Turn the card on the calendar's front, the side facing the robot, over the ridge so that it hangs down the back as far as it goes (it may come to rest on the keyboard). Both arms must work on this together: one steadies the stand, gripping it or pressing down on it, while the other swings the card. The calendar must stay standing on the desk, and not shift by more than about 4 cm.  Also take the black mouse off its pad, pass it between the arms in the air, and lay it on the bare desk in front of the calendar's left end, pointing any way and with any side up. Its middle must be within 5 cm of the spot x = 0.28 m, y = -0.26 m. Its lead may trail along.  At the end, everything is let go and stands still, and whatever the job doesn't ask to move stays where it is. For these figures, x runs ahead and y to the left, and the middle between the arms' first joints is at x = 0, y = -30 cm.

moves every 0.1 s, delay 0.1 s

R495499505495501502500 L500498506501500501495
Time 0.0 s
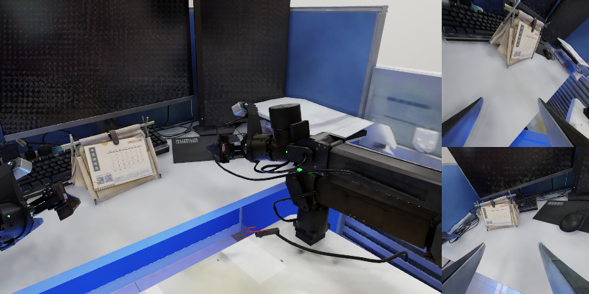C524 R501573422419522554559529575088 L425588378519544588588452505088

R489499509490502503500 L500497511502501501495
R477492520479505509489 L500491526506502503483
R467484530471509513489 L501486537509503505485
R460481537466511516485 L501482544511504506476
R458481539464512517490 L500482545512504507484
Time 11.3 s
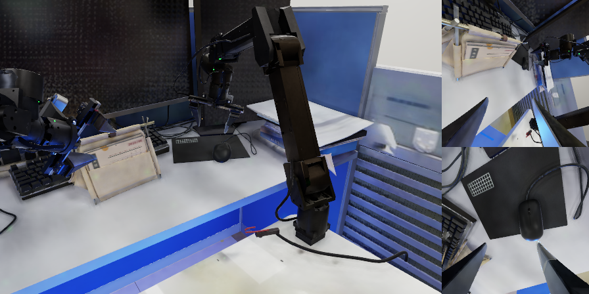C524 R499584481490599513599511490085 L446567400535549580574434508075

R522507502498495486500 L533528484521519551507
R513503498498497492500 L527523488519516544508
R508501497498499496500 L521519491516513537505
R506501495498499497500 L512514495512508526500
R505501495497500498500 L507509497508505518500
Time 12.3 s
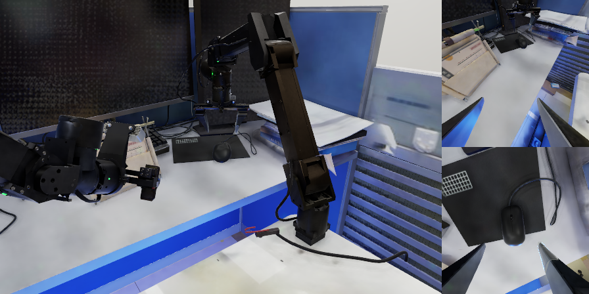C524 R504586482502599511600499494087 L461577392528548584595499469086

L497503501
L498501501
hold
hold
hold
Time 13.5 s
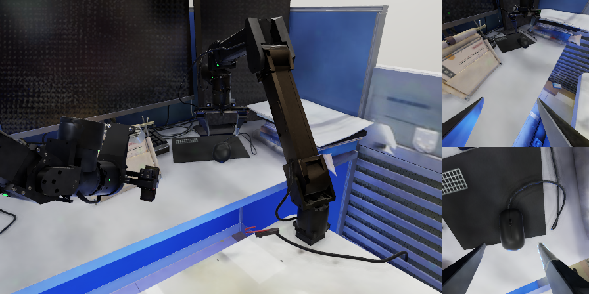C524 R505591484502600507600498498087 L461578393526548584596501470086

R496531504492498501500
R497525502494499501500
R497521500495500502500
R497514500496500502500
R497510501497500502500
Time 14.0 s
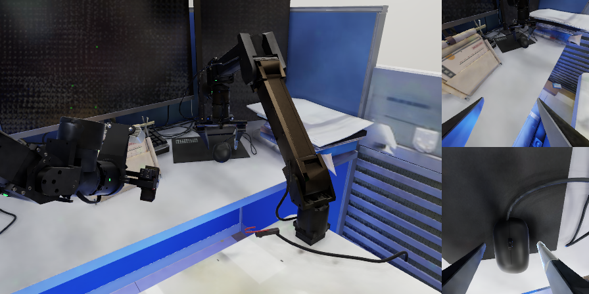C524 R504602485502600497600498501087 L461578393526548584596501470086

R497506500498500501460
R498504499499500501460
R498503499499500501466
R497503499499500501484
R498503499499500501484
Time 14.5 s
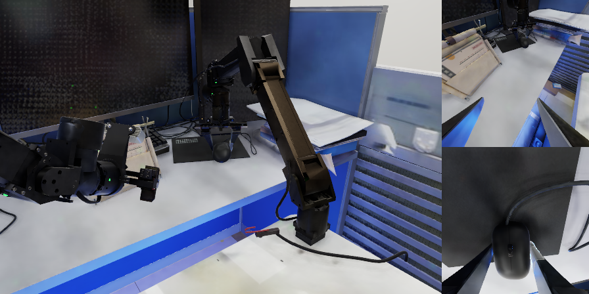C524 R504604486502600496600498501057 L461578393526548584596501470086

R498503499499500501484
R497503499
R498502499
R498502499
R499502500
R499502500
R499502500
hold
R497496497
R496490494
R492476485
R490463476
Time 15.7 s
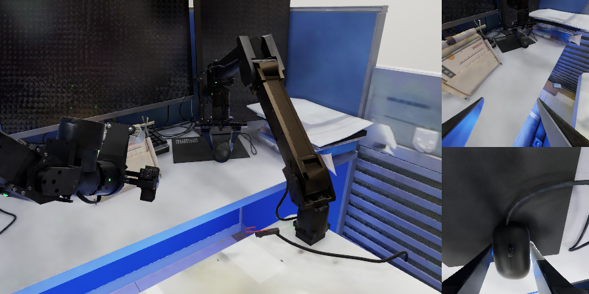C524 R504603484502600495600498501057 L461578393526548584596501470086

R482464462500503500490
R478474452501507500490
R475484444500510499490
R473487445502511500490
R472487445502511500490
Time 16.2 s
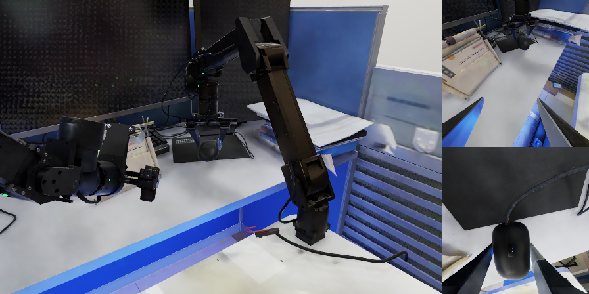C524 R492593460502600493600498494057 L461578393526548584596501470086

R472488445502511500490
R473488445502511500490
R474489445502512501490
R474489446502512501490
R474489447502512500490
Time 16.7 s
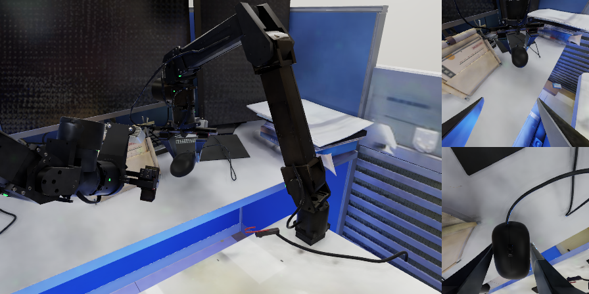C524 R478589432501600494598498481057 L461578393526548584596501470086

R478490456502511500490
R483492463502509500490
R491493477502507500490
R495493488502506500490
R499494497502504500490
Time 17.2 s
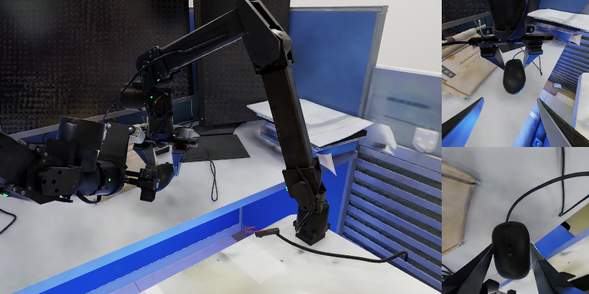C524 R469588416501600494596497473057 L461578393526548584596501470086

R501495501502502500490
R502495503
R502495503
R502495503
R502494503
R502496502
R501497501
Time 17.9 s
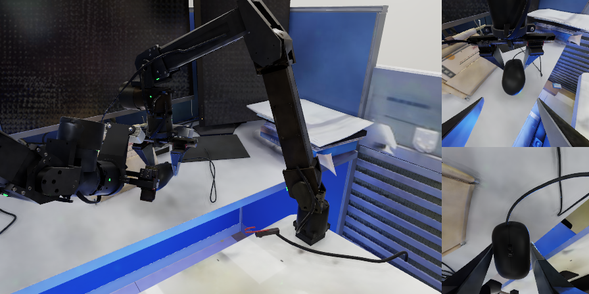C524 R469587415501600495595498470057 L461578393526548584596501470086

hold
hold
hold
hold
L502504506
L505507513
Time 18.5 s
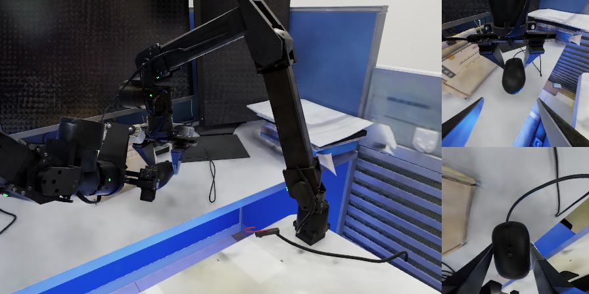C524 R470586416501600496595498470057 L461579393526548584596501470086

L508510523
L511511530
L510511528
L508509524
L505504518
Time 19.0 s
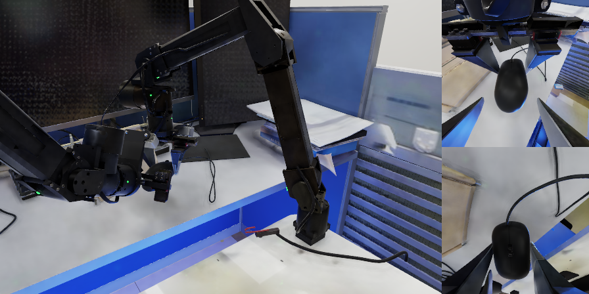C524 R470586416501600496595498470057 L465586404526549583595501470086

L503501512
L501499506501500499460
L501498503501500499460
L500498502501500499470
L500498502501500500483
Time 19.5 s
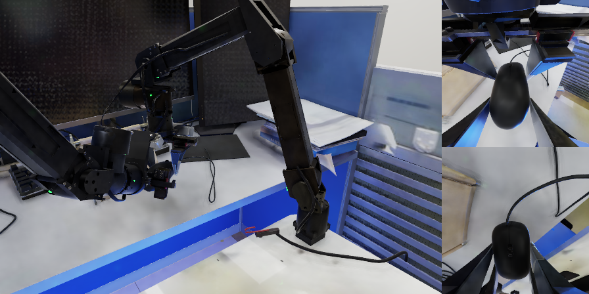C524 R470586416501600496595498470057 L466587407526548584595501470060

L500498502501500500483
L500498501500500500483
L500498501
hold
hold
R500500500500500500528
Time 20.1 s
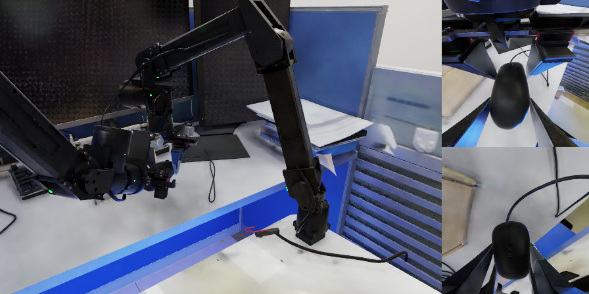C524 R470586416501600496595498470057 L466587407526548584595501470060

R500500500500500500528
R500500500500500500521
R500499500 L501498501
R500495502 L497500498
R501491504 L493502495
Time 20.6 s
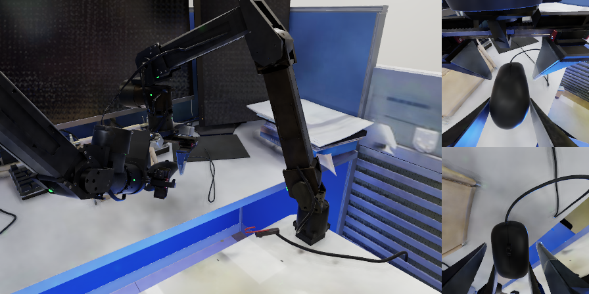C524 R470586416501600496595498470083 L466587407526549584596501470060

R504479510 L483506486500499500490
R506470515 L476507480500498499490
R509470523500500499505 L468509475
R512476527499499499505 L465510472500498499490
R513485527 L464511470
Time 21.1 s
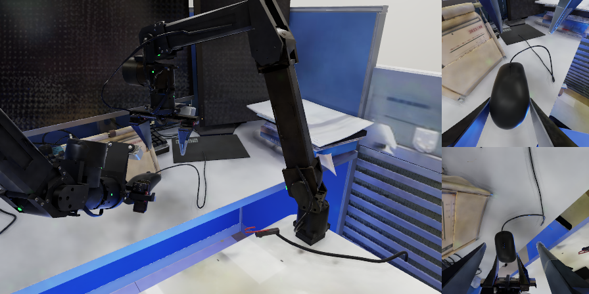C524 R471572425499600497595500469087 L452592397522550584597500475060

R511492524 L464511471501499500490
R507497515 L470512474501499500490
R505499510 L474512476500499500490
R502501504 L485513483
R501502502 L493515488
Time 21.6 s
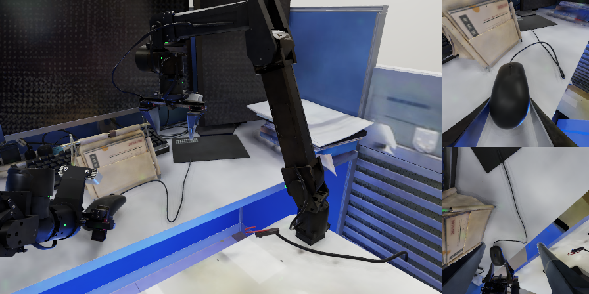C524 R474569432500600496595499469087 L437598385518552584598500479060

R500502500 L499514492
R500502500 L500512494
R500503500 L501507497
R500503500 L502505497
R500502500 L502502498
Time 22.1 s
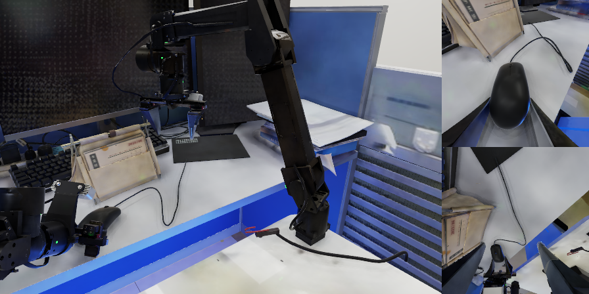C524 R474569432500600496595499470087 L436603383518551584598500479060

L502501498
L503501498
L503501498
L502501498
L502502498
L501501498
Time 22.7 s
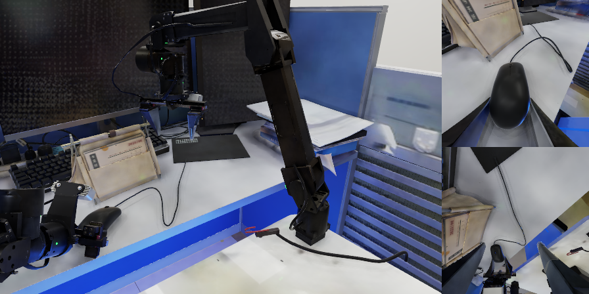C524 R474570432500600496595498470087 L436604383519551584597500478060

hold
hold
hold
L500499500501500500520
L500500500500500500520
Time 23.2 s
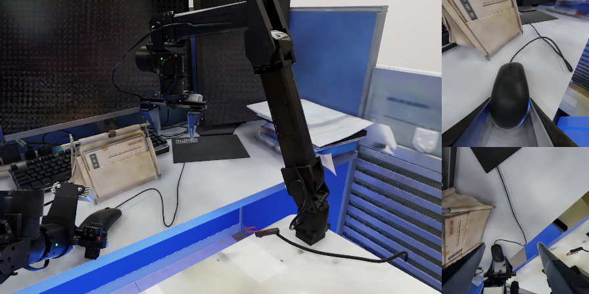C524 R474570432500600496595498470087 L436604382520551584597500477062

L500500500500500500515
L500502498
L499494495
L498486493
L497473489499500500506
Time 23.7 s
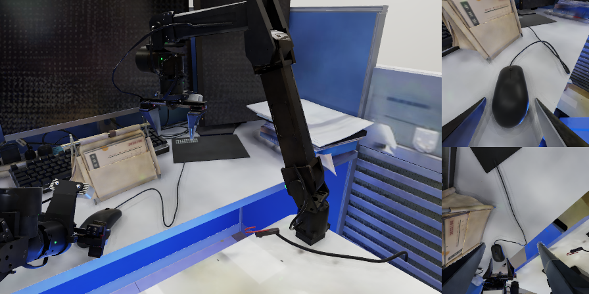C524 R474570432501600496595498470087 L436599382520548585597500477079

L497466484498500500506
L497467483497500500506
L498474483495501500500
L498485487495501500500
L499492491496500500500
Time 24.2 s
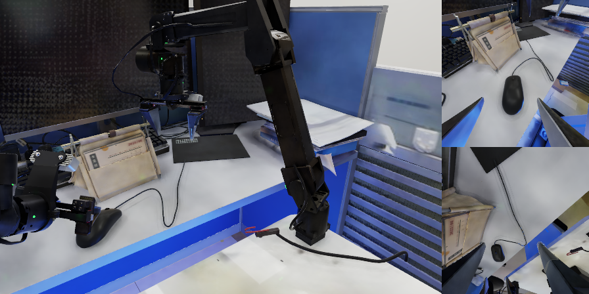C524 R474570432500600496595498470087 L435584377520548586597500477086

L500498496
hold
hold
hold
hold
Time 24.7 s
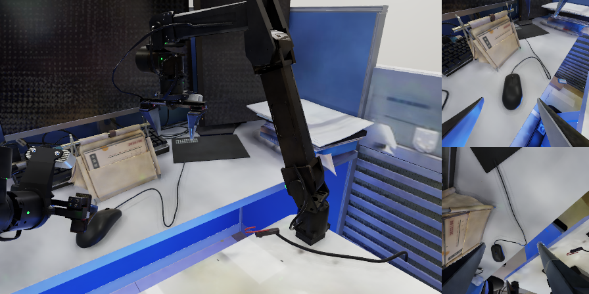C524 R474570432501600496595498470087 L435582375520550584597499477087

hold
hold
hold
hold
hold
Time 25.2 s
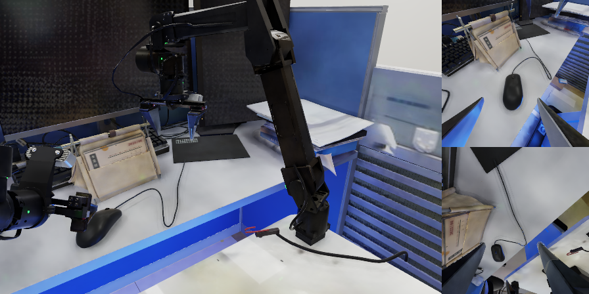C524 R474570432500600496595498470087 L435582375520550584597500478087

hold
hold
hold
hold
hold
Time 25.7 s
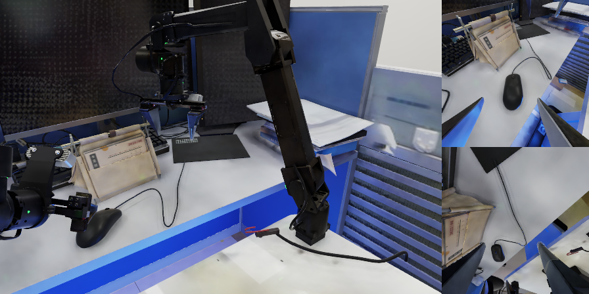C524 R474570432500600496595498470087 L435582375519550584597500478087

hold
hold
hold
hold
hold
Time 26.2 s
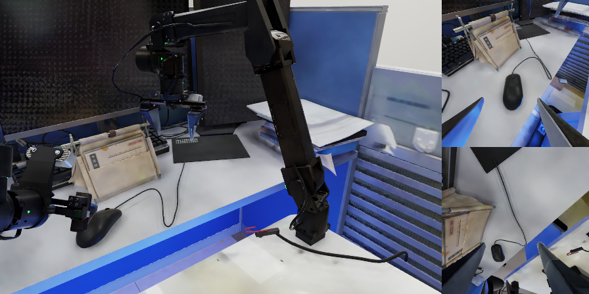C524 R474570432500600496595498470087 L435582375519550584597500478087

done
